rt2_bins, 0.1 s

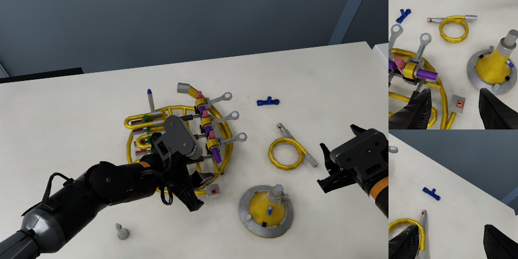R 263 -297 211, 92 0 -40, 20 -87 46, 60. L 269 -23 181, 25 -73 -63, -94 -33 1, 46. Camera -5 37 736, 54 -9 -83, -17 -99 0

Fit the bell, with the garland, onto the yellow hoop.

0 124 135 123 113 133 139 100 129 148 131 123 126 142 137
